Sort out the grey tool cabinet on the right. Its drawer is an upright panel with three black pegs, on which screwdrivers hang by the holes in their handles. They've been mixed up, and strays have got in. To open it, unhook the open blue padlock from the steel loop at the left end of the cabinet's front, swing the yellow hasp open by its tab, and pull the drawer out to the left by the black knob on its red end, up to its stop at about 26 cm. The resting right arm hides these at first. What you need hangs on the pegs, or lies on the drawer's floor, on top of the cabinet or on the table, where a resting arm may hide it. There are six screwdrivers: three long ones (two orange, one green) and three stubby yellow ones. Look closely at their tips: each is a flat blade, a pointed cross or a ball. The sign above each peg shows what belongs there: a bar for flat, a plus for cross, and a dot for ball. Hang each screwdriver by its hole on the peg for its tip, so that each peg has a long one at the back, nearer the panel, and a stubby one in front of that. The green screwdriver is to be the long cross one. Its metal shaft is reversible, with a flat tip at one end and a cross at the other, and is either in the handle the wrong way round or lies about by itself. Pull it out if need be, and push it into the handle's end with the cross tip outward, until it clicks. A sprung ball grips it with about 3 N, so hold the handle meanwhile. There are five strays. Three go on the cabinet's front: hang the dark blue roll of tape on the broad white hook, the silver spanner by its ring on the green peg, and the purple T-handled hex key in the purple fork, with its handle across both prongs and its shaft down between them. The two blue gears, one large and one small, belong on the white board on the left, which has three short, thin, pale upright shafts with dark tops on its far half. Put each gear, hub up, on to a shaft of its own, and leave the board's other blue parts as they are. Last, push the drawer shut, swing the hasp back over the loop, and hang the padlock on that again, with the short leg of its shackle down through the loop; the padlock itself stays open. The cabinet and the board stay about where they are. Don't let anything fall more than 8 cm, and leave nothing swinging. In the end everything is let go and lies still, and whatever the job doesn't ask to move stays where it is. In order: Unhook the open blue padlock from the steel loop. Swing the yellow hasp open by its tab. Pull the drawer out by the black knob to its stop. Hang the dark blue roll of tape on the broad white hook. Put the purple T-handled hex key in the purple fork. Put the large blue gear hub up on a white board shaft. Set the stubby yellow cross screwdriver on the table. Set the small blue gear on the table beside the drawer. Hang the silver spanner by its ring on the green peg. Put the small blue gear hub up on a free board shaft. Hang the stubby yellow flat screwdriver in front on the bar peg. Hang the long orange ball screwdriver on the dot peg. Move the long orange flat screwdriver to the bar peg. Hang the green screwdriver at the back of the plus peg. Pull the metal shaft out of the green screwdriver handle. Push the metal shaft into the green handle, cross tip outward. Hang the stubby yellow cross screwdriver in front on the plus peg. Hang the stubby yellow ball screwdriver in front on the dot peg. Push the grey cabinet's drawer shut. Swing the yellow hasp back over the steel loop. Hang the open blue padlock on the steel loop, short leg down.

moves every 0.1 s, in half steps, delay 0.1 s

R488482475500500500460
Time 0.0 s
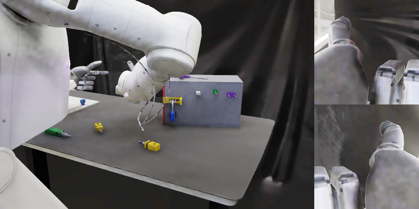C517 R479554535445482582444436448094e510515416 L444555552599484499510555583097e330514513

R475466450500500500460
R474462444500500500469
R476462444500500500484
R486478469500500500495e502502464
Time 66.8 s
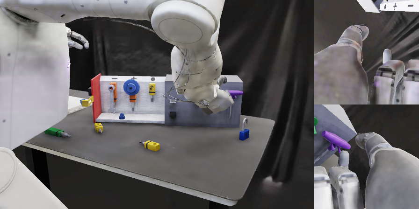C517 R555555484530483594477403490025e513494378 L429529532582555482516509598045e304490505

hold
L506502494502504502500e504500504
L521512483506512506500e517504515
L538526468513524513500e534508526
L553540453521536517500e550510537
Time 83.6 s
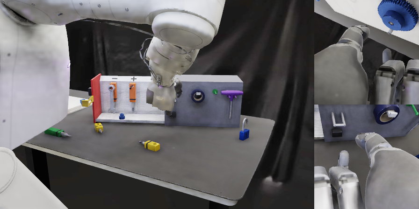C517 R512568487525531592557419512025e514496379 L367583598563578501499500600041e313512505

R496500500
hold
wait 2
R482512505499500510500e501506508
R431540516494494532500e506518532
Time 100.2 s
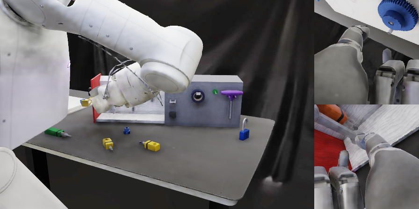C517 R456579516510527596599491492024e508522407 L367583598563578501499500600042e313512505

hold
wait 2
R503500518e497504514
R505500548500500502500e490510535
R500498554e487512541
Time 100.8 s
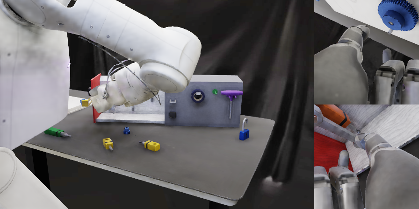C517 R457579520510527596599491492024e507523410 L367583598563578501499500600042e313512505

R498498526e493506520
R498498506
hold
hold
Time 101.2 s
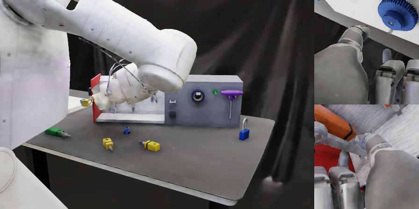C517 R457579525510527596599492492024e506524414 L367583598563578501499500600042e313512505

hold
R500500500500500500475
R500500500502500500475
R500500500502500500494
R500500500500500500494
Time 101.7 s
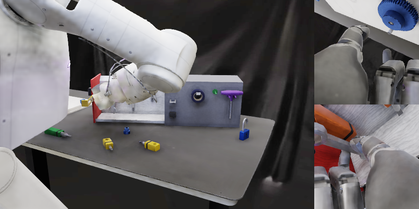C517 R457579525510527596599492492010e506524414 L367583598563578501499500600042e313512505

R500500500500500500494
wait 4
R500496498
R500494494498500500494
R503496488
R501498484
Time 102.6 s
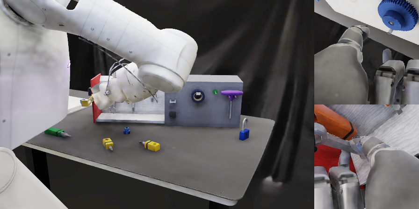C517 R457578523509528596599492493010e506524413 L367583598563578501499500600042e313512505

R501500484
R501500486
R501500486
R501502488
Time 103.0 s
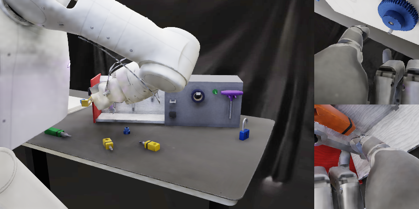C517 R456578520510528596599492492010e507523411 L367583598563578501499500600042e313512505

R501502490
R501500490
R501500490
R501500492
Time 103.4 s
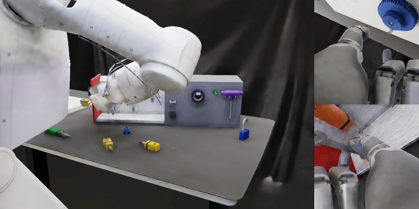C517 R456578518510528596599492492010e508522409 L367583598563578501499500600042e313512505

R501500492
R501498492
R501500492
R502500496
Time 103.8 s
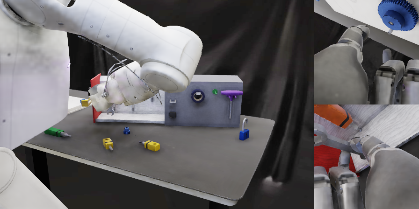C517 R456578516510528596599492492010e508522408 L367583598563578501499500600042e313512505

R502500496
R500500494
R501500492
R501500492
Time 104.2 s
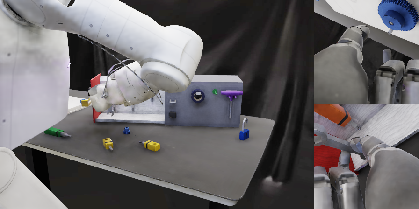C517 R456578515510528596599492492010e508522407 L367583598563578501499500600042e313512505

R500500494
R500500494
R500500494
R502500496
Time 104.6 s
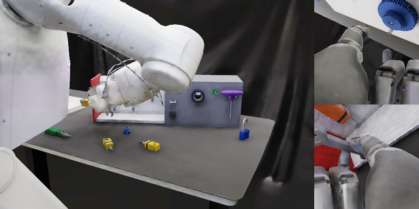C517 R456578514510528596599492492010e509521406 L367583598563578501499500600042e313512505

hold
hold
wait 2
R528500494502504500494e503496484
R604504477506516498494e508488444
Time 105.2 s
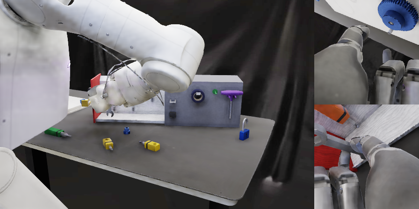C517 R458578513511527596599492491010e509520401 L367583598563578501499500600042e313512505

R686506446509524493494e510470402
R730498411507526484494e510446384
R728484389505520478494e507428392
R679474395501510478494e503426420
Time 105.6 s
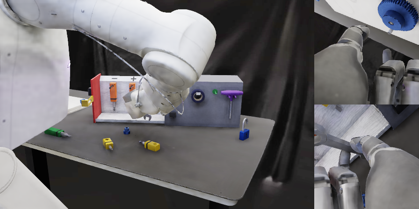C517 R503577496529519594595483474010e511512384 L367583598563578501499500600042e313512505

R609476433499504484494e501448454
R540490475498502494494e499480484
R506498494
hold
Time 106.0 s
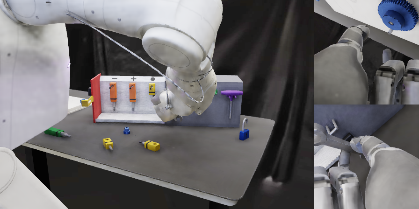C517 R516574487532517593593476472010e511504376 L367583598563578501499500600042e313512505

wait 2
R510502505e500504504
R539506513498504502494e499516512
R573508519496508504494e499528520
R595508522496512506494e498534528
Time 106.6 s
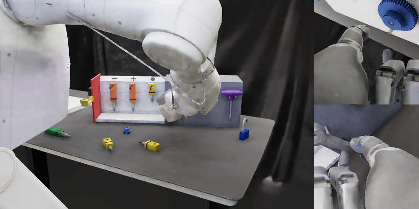C517 R525575489535520592592477470010e511507379 L367583598563578501499500600042e313512505

R605510521495514510494e498538536
R599508516495516514494e497538540
R584508509497516516494e496532538
R562508504497512514494e496524532
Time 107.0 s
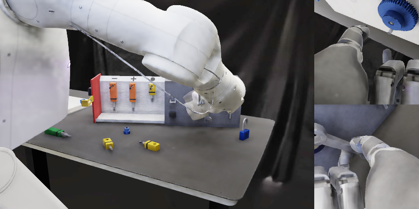C517 R545577492542526587590483461010e510514385 L367583598563578501499500600042e313512505

R534504502499506508494e499514520
R510500503e499506508
hold
hold
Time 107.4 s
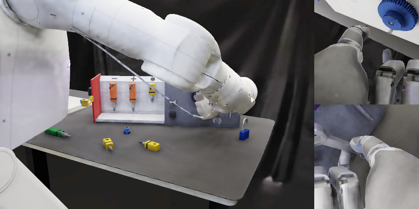C517 R551578493545528585589488457010e510517389 L367583598563578501499500600042e313512505

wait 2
R500500506500506502494
R501498512502510504494
R501498514502506502494
R501500512
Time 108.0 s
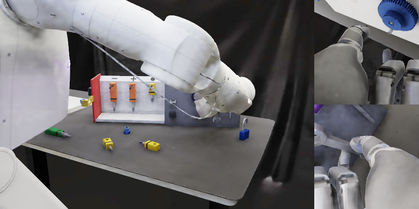C517 R551578495548529583588489453010e510517389 L367583598563578501499500600042e313512505

R501500512
R499500510
R501500508
R501500508
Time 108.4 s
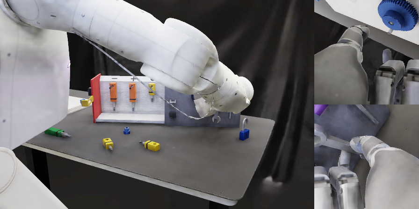C517 R551578497548528583588490453010e509518391 L367583598563578501499500600042e313512505

R499500508
R499500508
R501500508
R502500506e506490506
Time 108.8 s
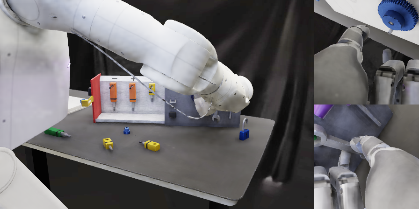C517 R552577499548528583588490453010e510519392 L367583598563578501499500600042e313512505

R500500506e506490506
R504498506
R502500506
R499500508
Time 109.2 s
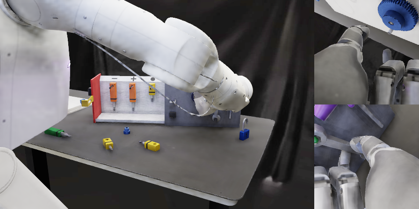C517 R552577500548528583588490453010e510518394 L367583598563578501499500600042e313512505

R499500508
R500500506
hold
hold
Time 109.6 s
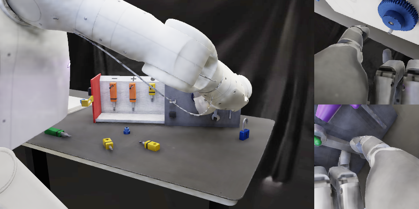C517 R552577501548528583588490453010e510519395 L367583598563578501499500600042e313512505

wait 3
R500504502
R498506502500500502494
R498504500
hold
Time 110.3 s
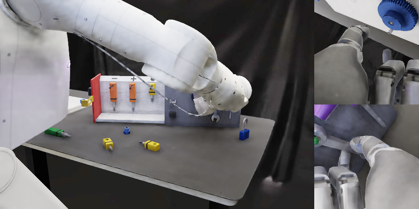C517 R552578501548529583588490453010e510519395 L367583598563578501499500600042e313512505

R500500500500500502516
R500500502500500502516
R500500502500500500509
hold
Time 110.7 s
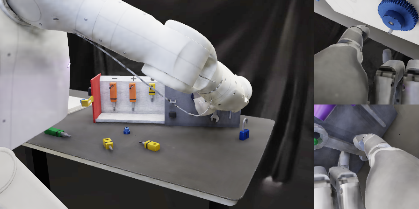C517 R551578501548529583588490453020e510519395 L367583598563578501499500600042e313512505

hold
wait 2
R499498488
R497498478
R500498474
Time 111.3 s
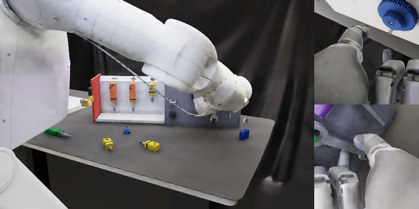C517 R551578499548529583588490453020e510518393 L367583598563578501499500600042e313512505

R500498474
R500496472
R500496476
R501498480
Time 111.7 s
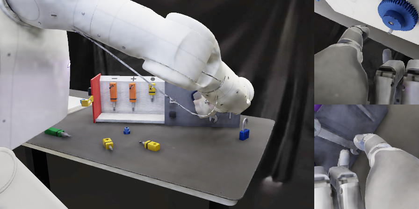C517 R551578494547530583588490453020e510515388 L367583598563578501499500600042e313512505

R488468465
R475438448
R490462465
R501492490
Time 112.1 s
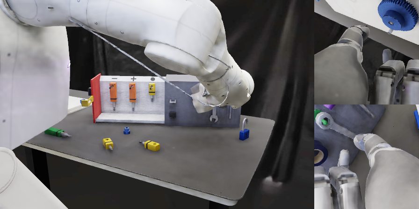C517 R548570487547529583588491453020e511508380 L367583598563578501499500600042e313512505

hold
hold
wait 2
L522498497500504500500e506502504
L581492485502516500500e521502513
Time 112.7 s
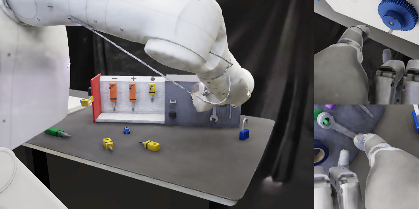C517 R548570486548529583588490453020e511506379 L368583598563578501499500600042e314512506

L659478466504534498500e542502527
L722456444510548499500e564500536
L762432415518560503500e581490543
L778410384526568506500e595476546
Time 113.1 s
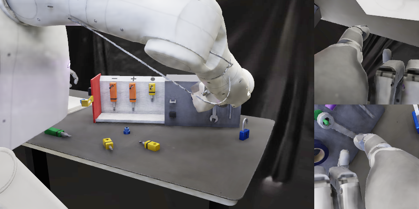C517 R548570486548529583588490453020e511506379 L413574585559579485534492594042e328510513

L774390355538574506500e607458545
L748382328548576509500e612442539
L713386309555574512500e612426529
L667400306559570514500e609416517
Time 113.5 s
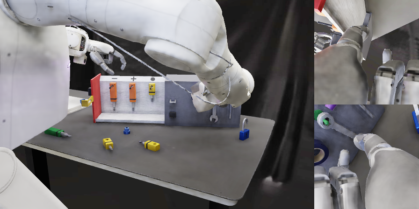C517 R548570486548529583588490453020e511506379 L467550549543589485579471554042e350499520

L622420322561562512500e598414504
L582444345557554510500e583418493
L552466375550544509500e567430488
L530480410540532507500e549446487
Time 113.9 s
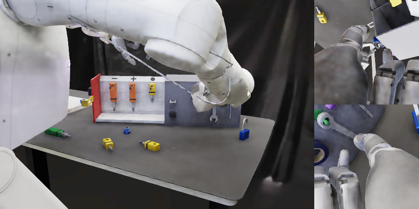C517 R548570486548529583588490453020e511506379 L486537515534594509594466504042e367484521

L513490451524518504500e527468490
L505496484508506503500e510488497
hold
hold
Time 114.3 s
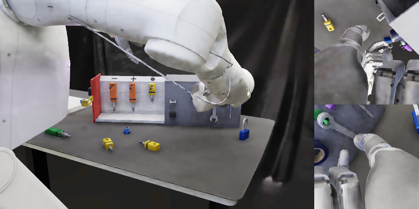C517 R548570486548529583588490453020e511506379 L488536509533593516595468493042e372479519

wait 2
L494534494496496504500e504516500
L481614477491486517500e518552497
L459692447486476533500e533588490
L439718420485474541500e535606480
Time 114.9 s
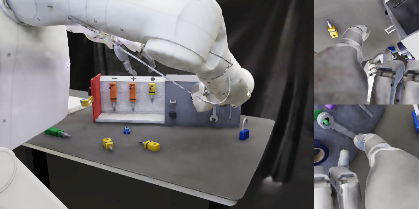C517 R548570486548529583588490453020e511506379 L484559504519597512598481505042e375488518

L432694411489480539500e528600474
L450620435494490526500e517566479
L480544473497496510500e507524490
L496506498
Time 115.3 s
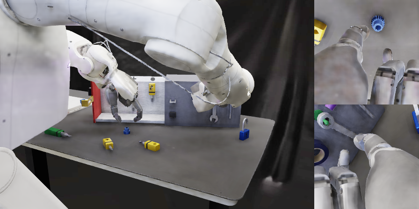C517 R548570486548529583588490453020e511506379 L473586490498600508599501515042e379503515

hold
hold
hold
L500514502502500500486
L498524502502500498486
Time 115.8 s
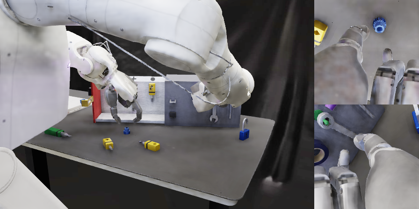C517 R548570486548529583588490453020e511506379 L473587491498600509599501515037e380503514

L498524500500500498494
L498524502
L500526502
L500518500
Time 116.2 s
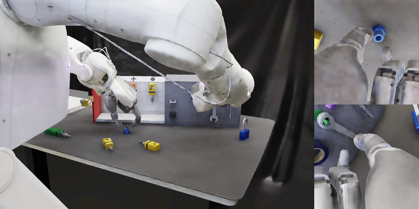C517 R548570486548529583588490453020e511506379 L473592491499600509599500515030e380505514

L500512498
L500512500
L500508500
L500506498e494516498
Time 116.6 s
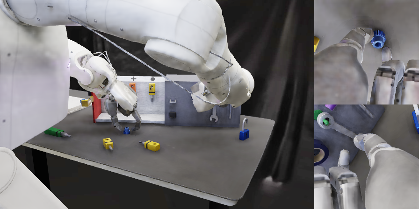C517 R548570486548529583588490453020e511506379 L473595492499600509599500515030e380507513

L500504498500502500471e494514498
L498502500500500502471
L500500502500500500487
L500500500500500500487
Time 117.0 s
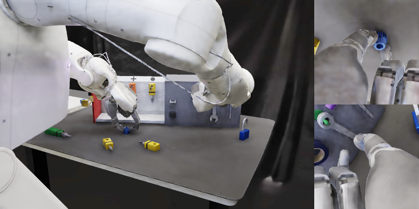C517 R548570486548529583588490453020e511506379 L473595491499600508599500515016e380509512

L500500500500500500487
L500492500
L500486500
L500480502
